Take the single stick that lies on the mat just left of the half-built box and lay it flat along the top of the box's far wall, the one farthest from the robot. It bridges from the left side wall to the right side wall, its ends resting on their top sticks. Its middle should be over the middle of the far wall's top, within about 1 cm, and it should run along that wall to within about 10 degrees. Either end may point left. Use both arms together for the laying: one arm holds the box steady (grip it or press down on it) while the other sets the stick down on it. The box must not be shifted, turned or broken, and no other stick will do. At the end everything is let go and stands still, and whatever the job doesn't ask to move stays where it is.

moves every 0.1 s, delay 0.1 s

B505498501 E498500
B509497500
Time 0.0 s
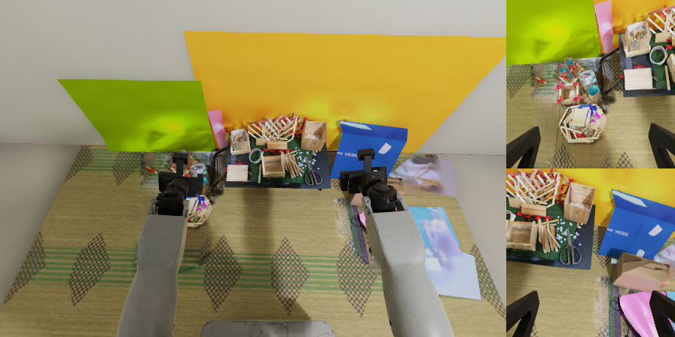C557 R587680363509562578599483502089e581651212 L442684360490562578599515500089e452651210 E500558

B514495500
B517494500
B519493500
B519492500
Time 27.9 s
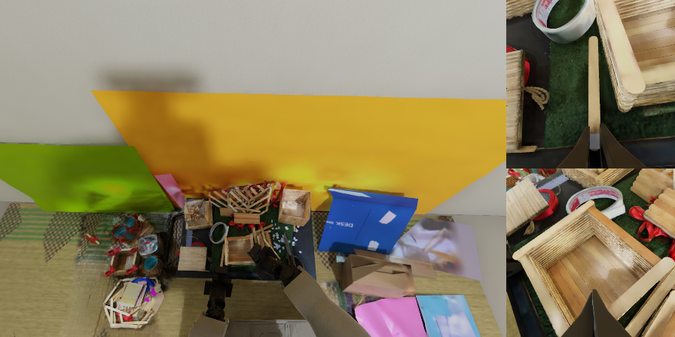C557 R495754313432554549558500581000e567652213 L468771300497557582599516493008e462650194 E500558

R502505498
R502504498
R502504498
R502503498 L499501501
R502502498
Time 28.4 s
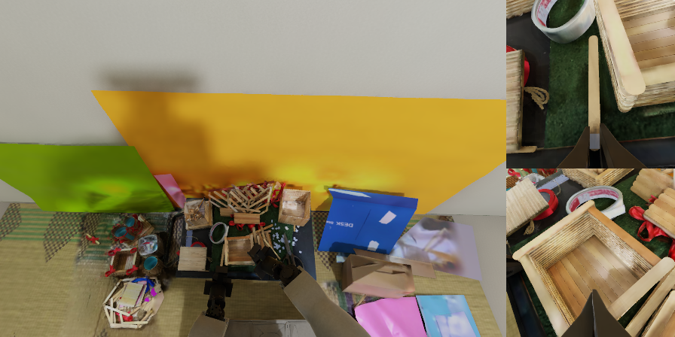C557 R495754313432554549558500581000e567652213 L468771300497557582599515493008e462650193 E500558

R502502498
R502502498 L499502499
R502503498 L499502499
R502503498 L499502500
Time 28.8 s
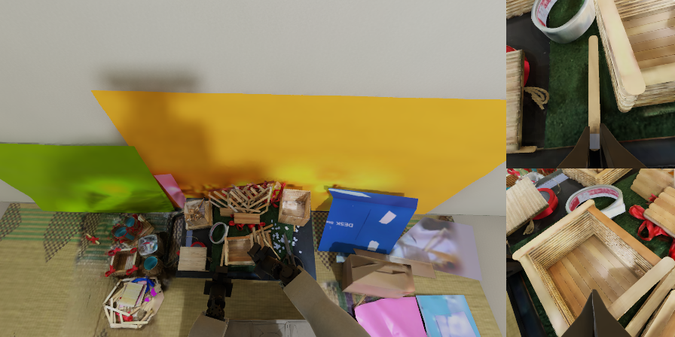C557 R495754313432555549559501581000e567652213 L468771300497557582599515493008e461650192 E500558

R502503498 L499495498
R502503498 L499488496
R502503499 L498468493
R502503499 L499453489
R501503499 L501456494502507501500
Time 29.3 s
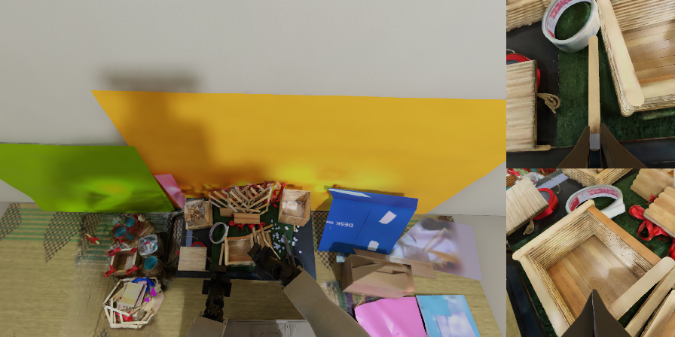C557 R495754313432555549559501581000e568652213 L467763300497558581598516493008e459649186 E500558

R501504499 L502469500501514502500
R501503499 L500485509501518504500
R501503499 L498487519503518504500
R501503499 L500491522503518503500
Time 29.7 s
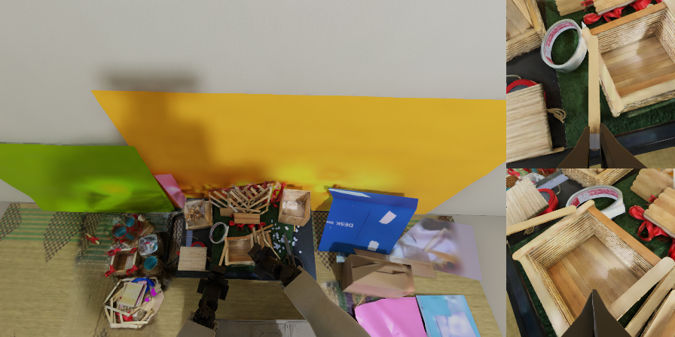C557 R495754313432555549559500581000e568652213 L468753299510559580595518475008e450646177 E500558

R501503499 L503492521503519503500
R501503499 L502493520503519503500
R501503499 L501494519503519503500
R501502499 L500494519503518503500
